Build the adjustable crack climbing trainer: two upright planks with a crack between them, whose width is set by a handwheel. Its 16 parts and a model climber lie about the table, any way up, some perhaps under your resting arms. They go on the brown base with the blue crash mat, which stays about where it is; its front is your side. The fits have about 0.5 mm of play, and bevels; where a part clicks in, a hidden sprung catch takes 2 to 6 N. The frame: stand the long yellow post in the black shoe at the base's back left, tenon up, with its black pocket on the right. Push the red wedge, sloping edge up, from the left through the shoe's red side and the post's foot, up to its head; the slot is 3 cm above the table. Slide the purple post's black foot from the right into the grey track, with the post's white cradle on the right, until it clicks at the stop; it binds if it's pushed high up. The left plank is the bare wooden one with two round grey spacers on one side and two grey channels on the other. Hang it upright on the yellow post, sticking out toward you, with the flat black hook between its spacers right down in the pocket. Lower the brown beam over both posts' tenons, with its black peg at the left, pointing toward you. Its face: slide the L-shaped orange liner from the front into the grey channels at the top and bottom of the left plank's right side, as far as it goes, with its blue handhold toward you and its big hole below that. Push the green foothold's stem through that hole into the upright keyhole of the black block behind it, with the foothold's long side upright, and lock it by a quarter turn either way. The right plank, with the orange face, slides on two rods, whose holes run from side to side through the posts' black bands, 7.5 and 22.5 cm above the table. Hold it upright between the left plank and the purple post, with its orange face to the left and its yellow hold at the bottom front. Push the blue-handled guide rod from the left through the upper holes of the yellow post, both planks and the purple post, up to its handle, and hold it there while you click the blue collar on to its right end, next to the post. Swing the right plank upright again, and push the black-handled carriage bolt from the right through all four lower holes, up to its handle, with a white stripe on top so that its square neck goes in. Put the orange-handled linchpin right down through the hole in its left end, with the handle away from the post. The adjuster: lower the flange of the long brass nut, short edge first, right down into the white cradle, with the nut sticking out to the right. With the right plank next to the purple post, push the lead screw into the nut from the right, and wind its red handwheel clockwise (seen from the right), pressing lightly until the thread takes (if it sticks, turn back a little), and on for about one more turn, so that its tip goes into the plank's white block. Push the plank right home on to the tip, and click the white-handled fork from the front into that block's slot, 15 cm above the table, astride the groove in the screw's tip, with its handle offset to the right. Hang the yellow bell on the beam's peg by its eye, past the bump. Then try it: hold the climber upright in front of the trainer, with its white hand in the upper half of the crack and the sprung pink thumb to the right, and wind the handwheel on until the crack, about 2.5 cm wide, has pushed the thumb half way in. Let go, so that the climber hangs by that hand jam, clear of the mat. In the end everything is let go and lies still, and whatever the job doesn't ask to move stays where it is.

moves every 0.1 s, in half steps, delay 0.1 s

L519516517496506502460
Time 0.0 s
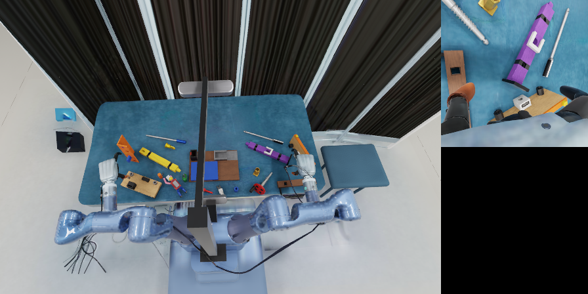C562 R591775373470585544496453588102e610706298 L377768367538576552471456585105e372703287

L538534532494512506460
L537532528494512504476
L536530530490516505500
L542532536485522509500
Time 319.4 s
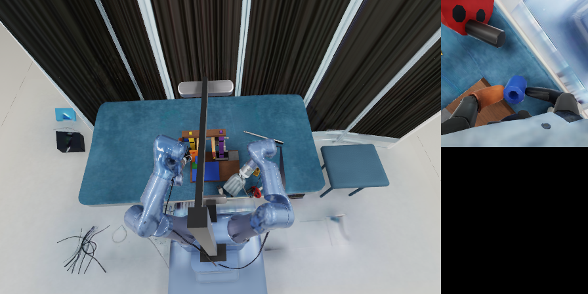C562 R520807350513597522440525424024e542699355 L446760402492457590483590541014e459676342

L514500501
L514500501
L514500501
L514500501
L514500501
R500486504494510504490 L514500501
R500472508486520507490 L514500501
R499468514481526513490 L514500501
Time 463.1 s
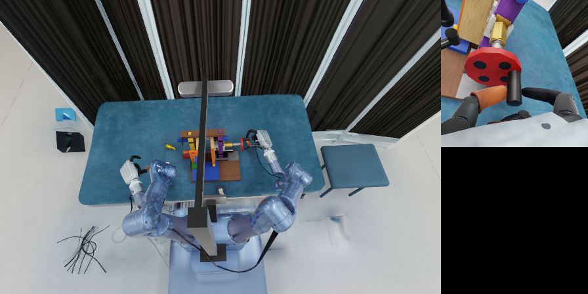C562 R534778410412543521496451587017e581728336 L400770372551549571429476567053e442726342

R494518500
R494514498
R494514496
R494518496
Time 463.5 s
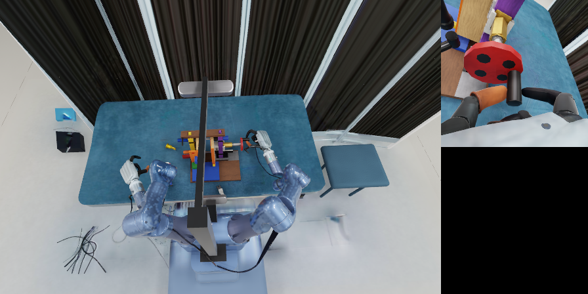C562 R534780411412543521496450587017e580731335 L400770372551549571429476567053e442726342

R492520494
R492520492
R492520492
R492516492
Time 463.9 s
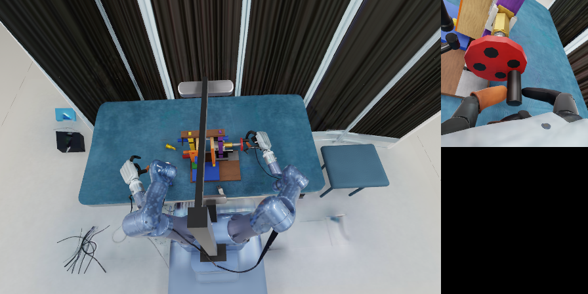C562 R534783410412543521497450587017e579733334 L400770372551549571429476567053e442726342

R493516490
R493516488
R493518484
R493514484
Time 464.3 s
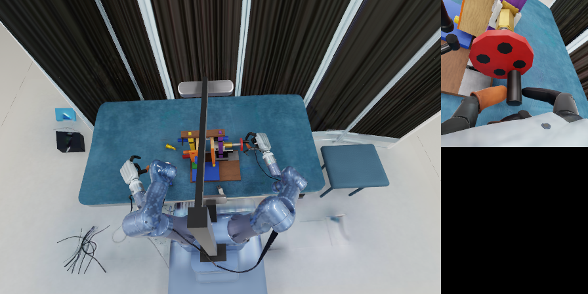C562 R533785409412543521497451587017e578735333 L400770372551549571429476567053e442726342

R493514484
R493510490
R493508488
R493506484
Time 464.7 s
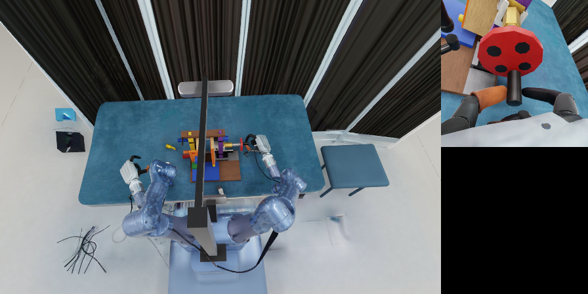C562 R533786408412544521496451587017e578736332 L400770372551549571429476567053e442726342

R493506482
R493506482
R493504482
R493504486
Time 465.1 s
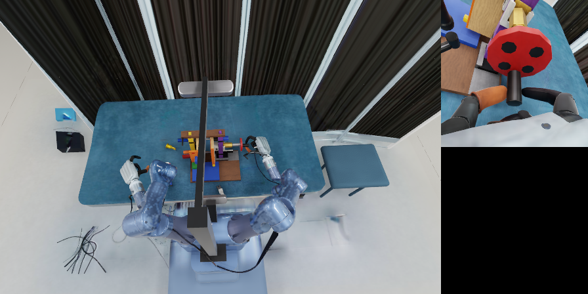C562 R533788405413544521496451587017e579736332 L400770372551549571429476567053e442726342

R495500486
R495498484
R495496484
R495496484
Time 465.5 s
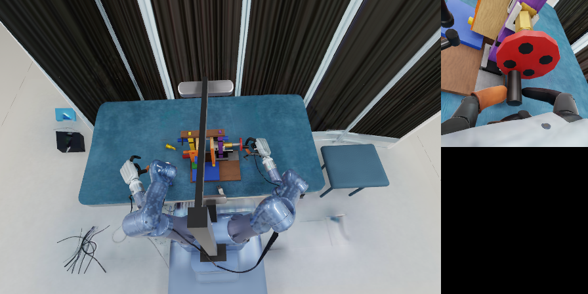C562 R533787403413544521496451587017e579736331 L400770372551549571429476567053e442726342

R495496484
R495498488
R495496490
R495492488
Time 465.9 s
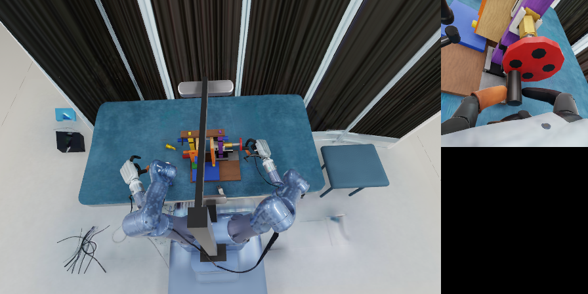C562 R533787401413544521496451587017e581735331 L400770372551549571429476567053e442726342

R495490488
R495490488
R495490486
R495492490
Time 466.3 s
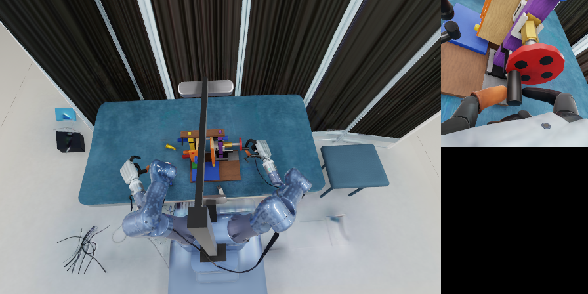C562 R533785399412544521496451587017e582733331 L400770372551549571429476567053e442726342

R494492494
R494490494
R494488494
R494486494
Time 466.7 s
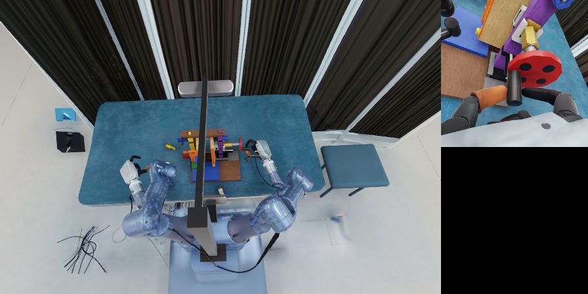C562 R533783398412543521496451587017e583732332 L400770372551549571429476567053e442726342

R494486494
R494492496
R494494500
R494492500
